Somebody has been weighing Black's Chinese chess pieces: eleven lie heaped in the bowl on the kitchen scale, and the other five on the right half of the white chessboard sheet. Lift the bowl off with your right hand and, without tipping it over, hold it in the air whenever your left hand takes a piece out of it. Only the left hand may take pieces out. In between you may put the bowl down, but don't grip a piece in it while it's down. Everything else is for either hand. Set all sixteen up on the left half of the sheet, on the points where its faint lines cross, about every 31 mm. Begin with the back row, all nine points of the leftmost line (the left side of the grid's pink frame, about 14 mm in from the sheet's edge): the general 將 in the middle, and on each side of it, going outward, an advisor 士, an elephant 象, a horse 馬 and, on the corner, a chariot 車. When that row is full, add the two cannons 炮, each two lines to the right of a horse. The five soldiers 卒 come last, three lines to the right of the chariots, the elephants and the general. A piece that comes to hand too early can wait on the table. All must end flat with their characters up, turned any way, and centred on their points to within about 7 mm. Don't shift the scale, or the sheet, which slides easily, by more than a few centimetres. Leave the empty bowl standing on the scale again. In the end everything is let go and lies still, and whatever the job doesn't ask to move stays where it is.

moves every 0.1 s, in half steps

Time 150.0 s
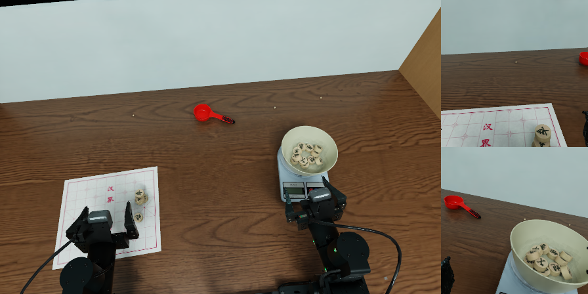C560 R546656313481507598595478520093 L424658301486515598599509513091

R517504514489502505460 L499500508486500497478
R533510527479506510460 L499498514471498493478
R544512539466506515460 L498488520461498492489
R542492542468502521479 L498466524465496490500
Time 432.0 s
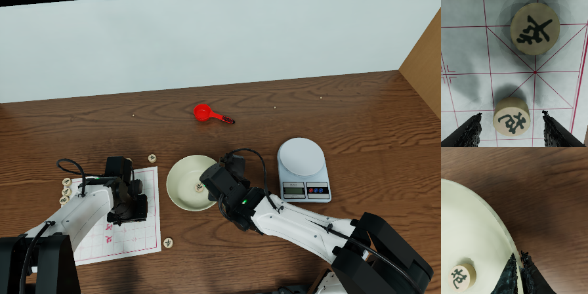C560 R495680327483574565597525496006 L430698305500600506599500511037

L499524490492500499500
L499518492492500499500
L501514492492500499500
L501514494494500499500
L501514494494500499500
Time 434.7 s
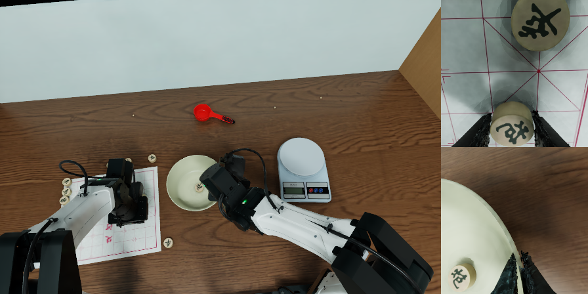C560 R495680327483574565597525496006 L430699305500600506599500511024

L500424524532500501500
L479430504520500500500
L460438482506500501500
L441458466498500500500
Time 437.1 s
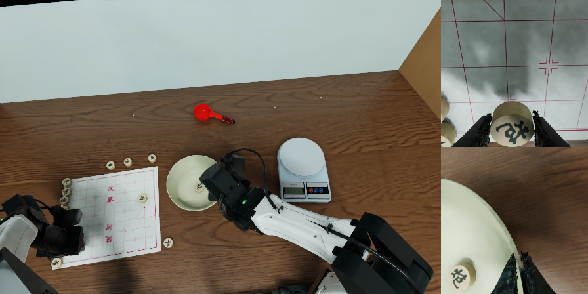C560 R495680327483574565597525496006 L392696283501600502599499512024

L497514494
L497516492
L499516494
L497516494
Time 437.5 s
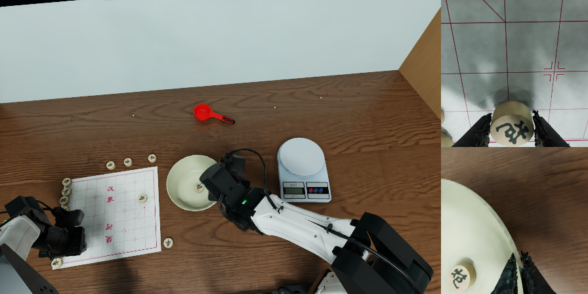C560 R495680327483574565597525496006 L392699283501600502599499512024

L499510494
L499504492
L497502494
L496500496
L496500496
L497500494
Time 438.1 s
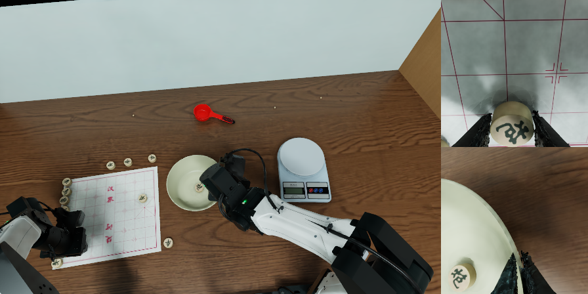C560 R495680327483574565597525496006 L392700283501600502599499512024

L496500496
hold
hold
hold
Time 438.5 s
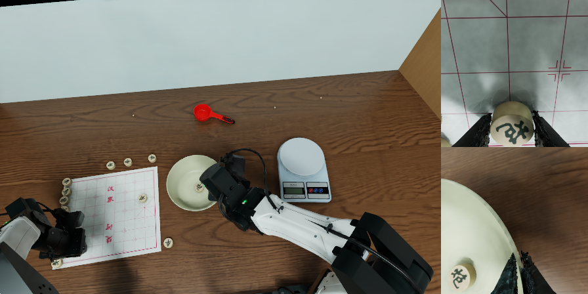C560 R495680327483574565597525496006 L391700283501600502599499512024

L500500498500500500515
L500500500500500500515
L500500500500500500508
hold
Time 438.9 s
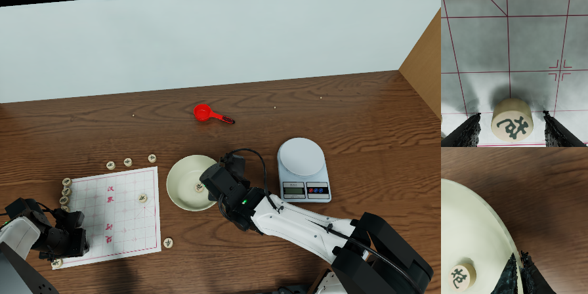C560 R495680327483574565597525496006 L391700283501600502599499512038

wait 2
L496480504507500507500
L493460509515500514500
L488440515522500520500
L484428518526500525500
L508428521517502514500
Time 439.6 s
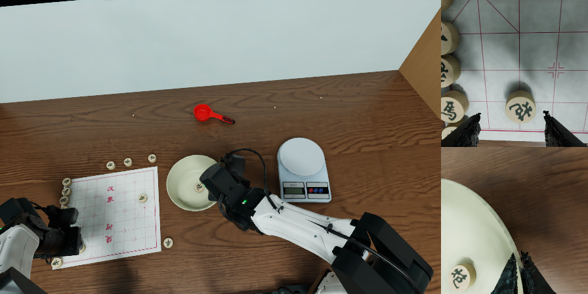C560 R495680327483574565597525496006 L390692284491599512599507512038

L532430523508506505500
L551440533504510498500
L555440556510510503500
L560444558512508501500
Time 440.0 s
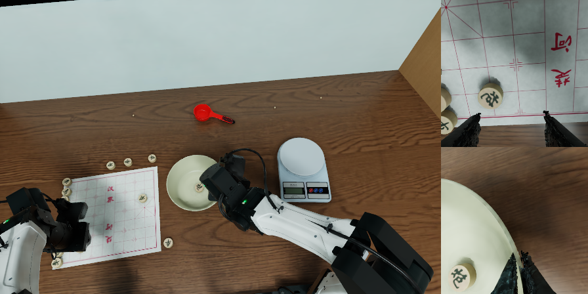C560 R495680327483574565597525496006 L399686287494599511600505503038

L544456545510502501500
L544456545510502501500
L555454548510504499500
L569450553510506497500
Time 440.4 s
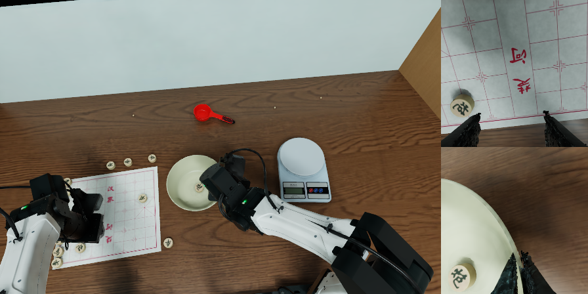C560 R495680327483574565597525496006 L409682292497599511600504497038

L548454545510502499500
L550456545510502497500
L560456546510504497500
L575454552509506495500
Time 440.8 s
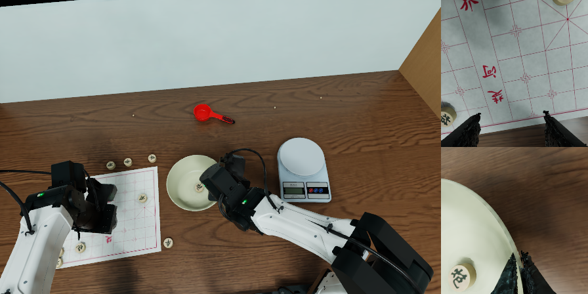C560 R495680327483574565597525496006 L418678297499599513600503491038

L556462542509502495500
L556464542507502493500
L566464543505504492500
L581460550505508490500
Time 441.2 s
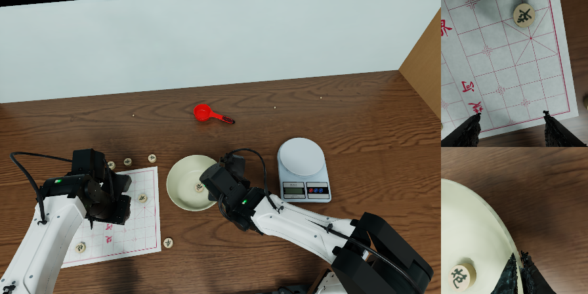C560 R495680327483574565597525496006 L427675302501599513599501485038

L564466541505504490500
L566468539505504490500
L574468540505506490500
L588466547505508488500
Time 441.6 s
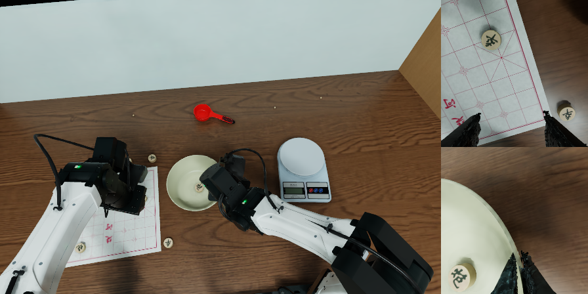C560 R495680327483574565597525496006 L438672307504599513598499479038

L567470537503504490500
L569474535503504490500
L577476538503506490500
L592474543503510488500
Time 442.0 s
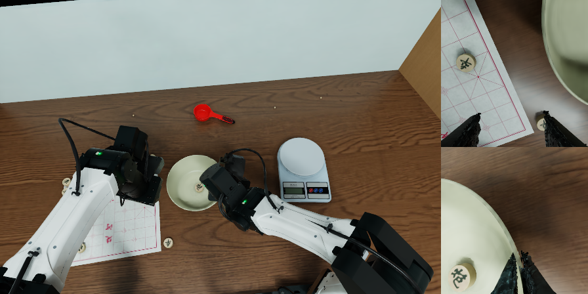C560 R495680327483574565597525496006 L448670313507599513596497473038

L571476533501506488500
L573480533501506488500
L579482536501508488500
L594482542501512488500
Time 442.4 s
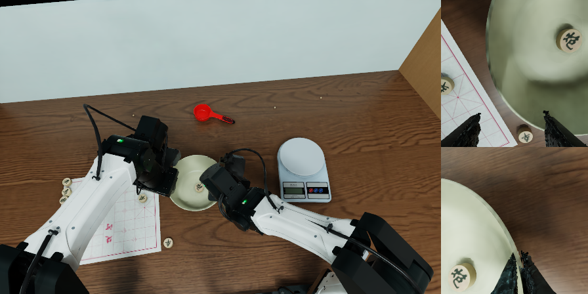C560 R495680327483574565597525496006 L458670318510599512594494468038

L575482530501508490500
L570488527501506490500
L566492525499506490500
L568496525499506490500
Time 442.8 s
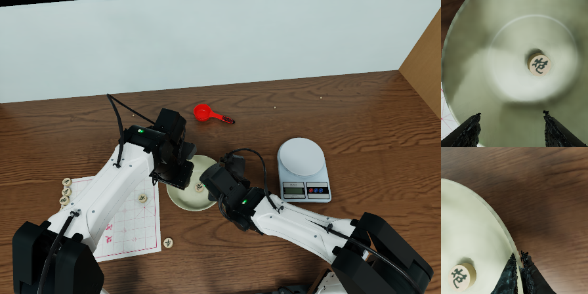C560 R495680327483574565597525496006 L467670322513599510592492463038

L562494520499506490500
L547488515501504490500
L537494510503502492500
L530502505503500492500
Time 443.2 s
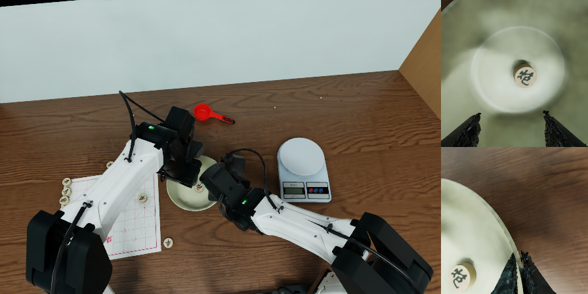C560 R495680327483574565597525496006 L471672324515598509591490461038

L528506505503500494500
L522514498
L521520494
L519524492
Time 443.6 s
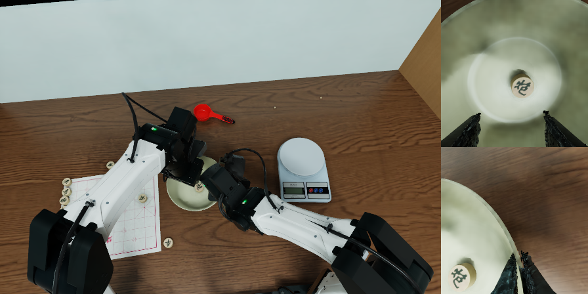C560 R495680327483574565597525496006 L473673325516598511591490460038

L519524492
L517518492
L517510492
L517506494
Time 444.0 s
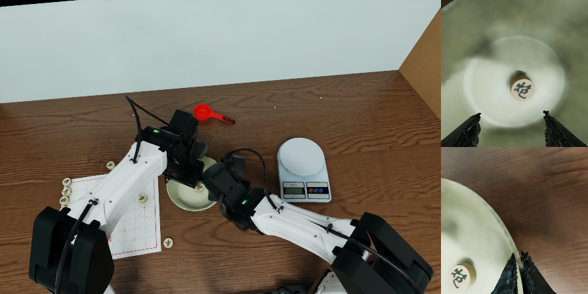C560 R495680327483574565597525496006 L473675325516598511591490461038

L517504494
L517504494
L517504494
L513504495
L508502497
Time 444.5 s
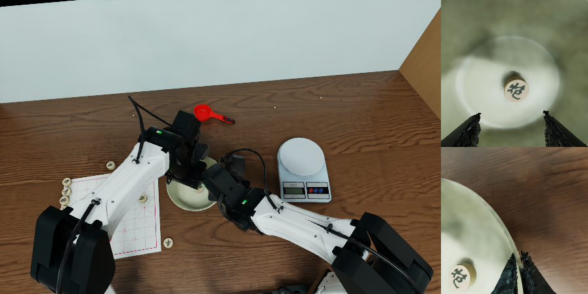C560 R495680327483574565597525496006 L474675324516598510591489461038

L504502498
hold
hold
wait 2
L504522498499500494500
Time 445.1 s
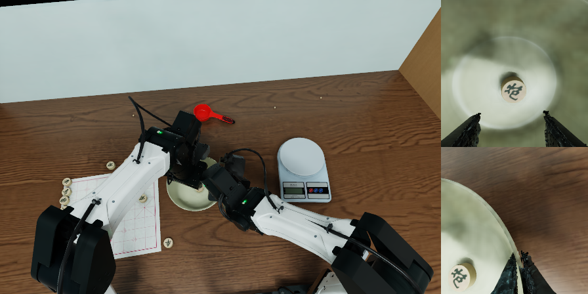C560 R495680327483574565597525496006 L475676325518598510591488461038

L506540499497500492500
L503540494493500491500
L501536494494500495500
L502528496
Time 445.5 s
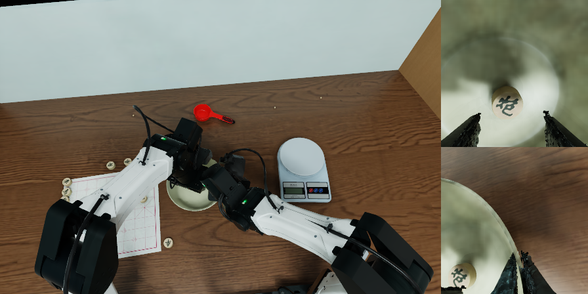C560 R495680327483574565597525496006 L477683324521597508590484461038

L502526496
L498518498498500498500
L498514500
L498512502
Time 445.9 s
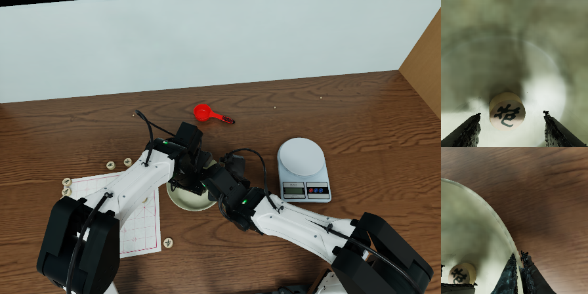C560 R495680327483574565597525496006 L477686323522597508590483461038

L500514502
L498516500
L498516500
L498514500
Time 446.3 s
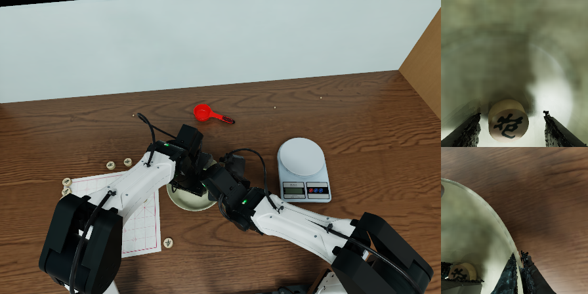C560 R495680327483574565597525496006 L477689324522597508590482461038

L500510500
L498504500
hold
hold
L498502500500500500495
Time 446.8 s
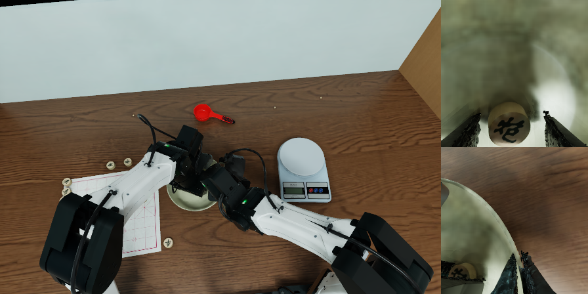C560 R495680327483574565597525496006 L477689324522597508590482461038

L498502500500500500495
L498502500498500500495
L498500500498500500495
L498500500500500500495
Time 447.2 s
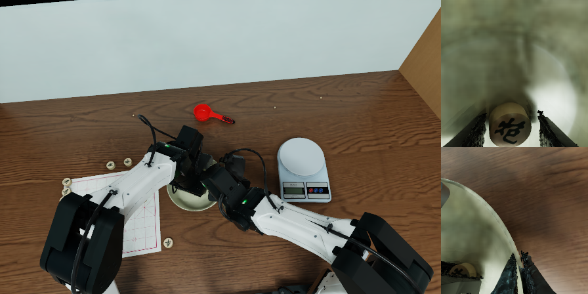C560 R495680327484574565597525496006 L477690324523597508590482461030

L500500500500500500495
L500498500500500500495
L500498502500500500495
L500498502500500500495
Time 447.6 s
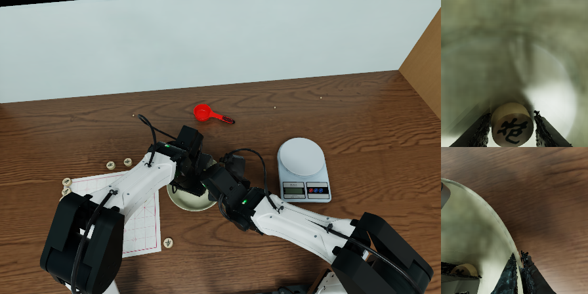C560 R495680327484574565597525496006 L477690323523597508590482461026

L500498502500500500495
L500498502500500500495
L500490502502500500508
L500480504504500498500
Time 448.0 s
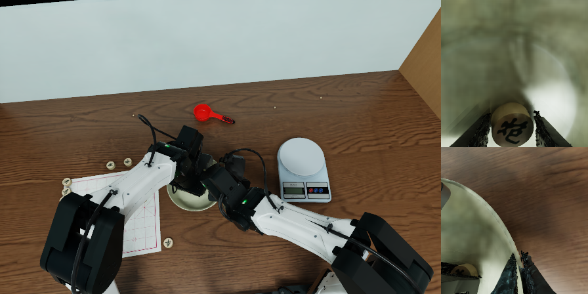C560 R495680327484574565597525496006 L477690323523597508590482461026

L499472508508500497500
L499464510511500495500
L497442510511500495500
L495422508511500495500
L494384518513500495500
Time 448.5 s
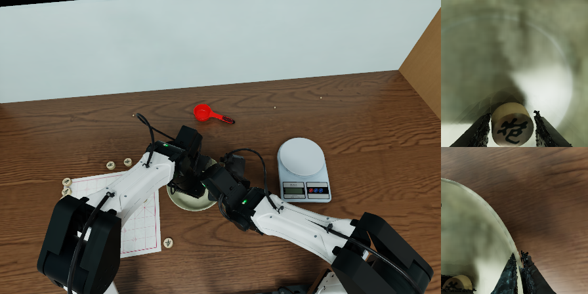C560 R495680327483574565597525496006 L476688321522598505590482461026

L495354530519500494500
L468346537521500494500
L440352534521502496500
L419394530518502498500
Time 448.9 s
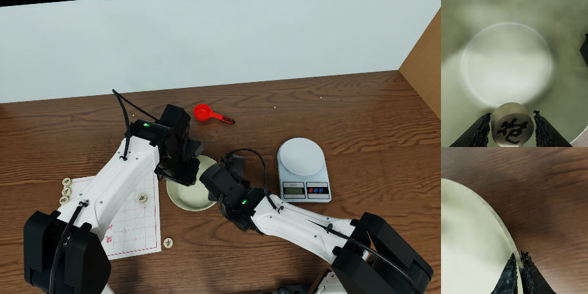C560 R495680327483574565597525496006 L470668323521598505591482463026

L413432525518504500500
L412456517514506501500
L437464512514508501500
L437468512514508501500
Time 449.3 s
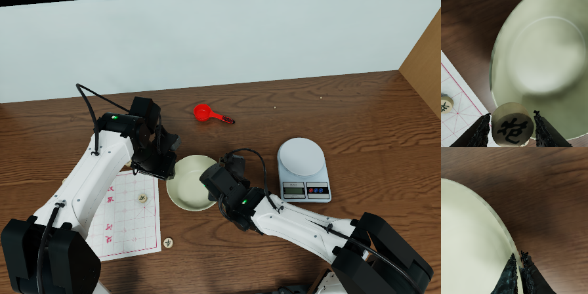C560 R495680327483574565597525496006 L458666325520598506592483464026

L431474509514508503500
L413480507512506505500
L432482501510506505500
L432492497508508505500
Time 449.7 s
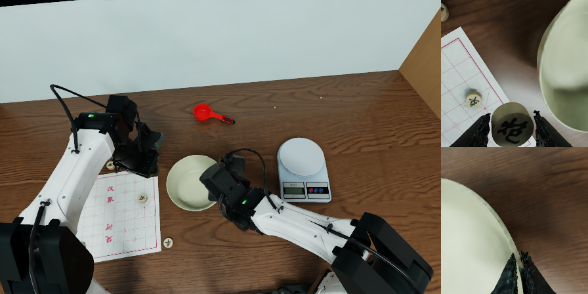C560 R495680327483574565597525496006 L446666327519598509592485463026

L428500495507508507500
L412506497507506509500
L432502497507506507500
L432506501507508509500
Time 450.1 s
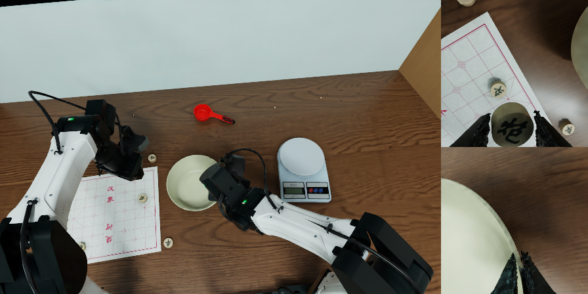C560 R495680327483574565597525496006 L435668326518598508592486463026

L425514503505508509500
L411524503505506511500
L430524501503506510500
L430528497499506510500
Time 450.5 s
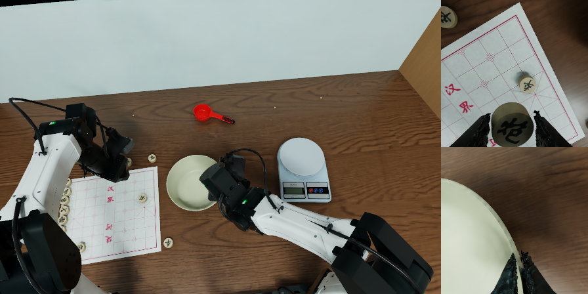C560 R495680327483574565597525496006 L424671327516598510592489462026

L424528500501506510500
L409534501501504512500
L428526499501506510500
L430526497499506510500
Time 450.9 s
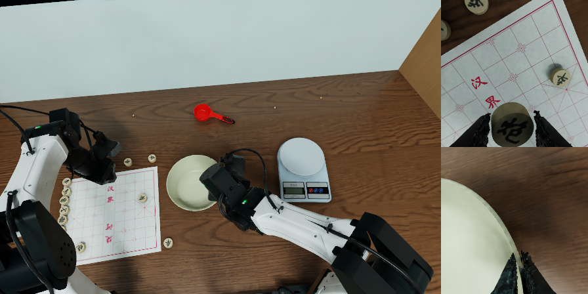C560 R495680327483574565597525496006 L413676327514599510592491462026

L424528498499506510500
L409532501499504512500
L425522505501506512500
L425514510505506513500
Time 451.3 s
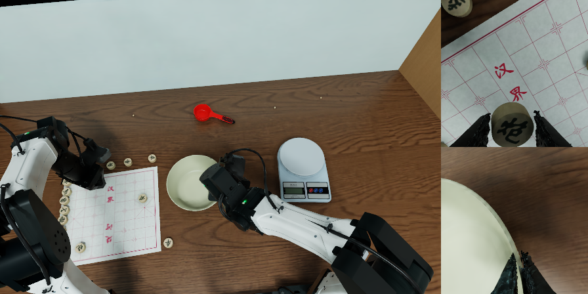C560 R495680327483574565597525496006 L403683326512599506592491462026

L416510516507506513500
L402514516507504513500
L420510512505504513500
L433520511505506513500
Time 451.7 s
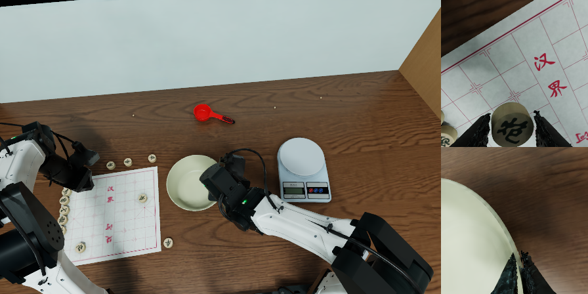C560 R495680327483574565597525496006 L392687326510599506592493462026

L440524514507506513500
L442526512505504511500
L457528506503504508500
L471526507503504508500
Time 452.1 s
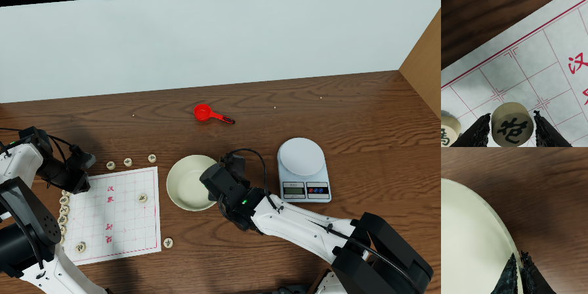C560 R495680327483574565597525496006 L386693328508599508592496461026

L479524506503502508500
L486526497
L489522489
L489520489
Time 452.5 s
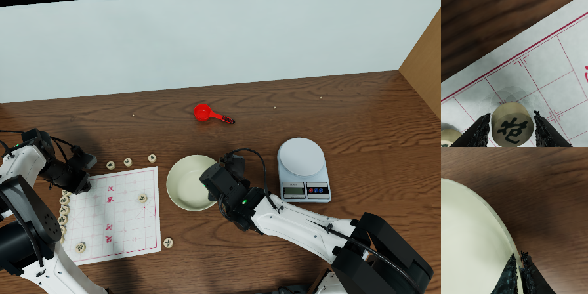C560 R495680327483574565597525496006 L385696329507599510592497460026

L489518493
L489520493
L489522491
L491522491
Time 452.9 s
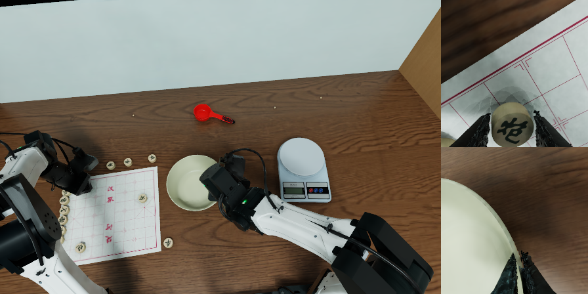C560 R495680327483574565597525496006 L385698329507599510592498460026

L491516493
L489510493
L489504493
L488504495
L488502495
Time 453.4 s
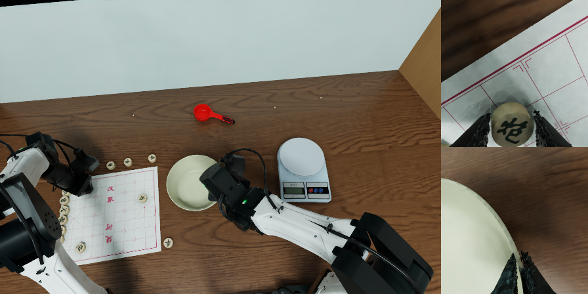C560 R495680327483574565597525496006 L385700329507599509592497460026

L488502495
L491502493
L492502495
L494502495
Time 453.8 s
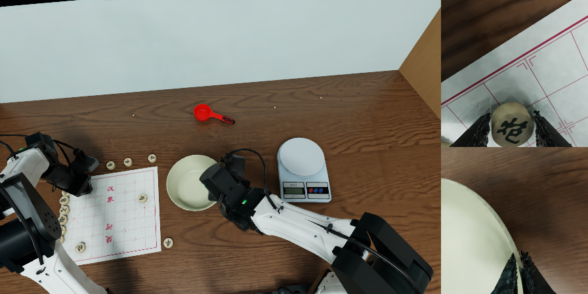C560 R495680327483574565597525496006 L385700329506599509592498460026

L496502496
L496502496
L498502496
L498500496
L498500496
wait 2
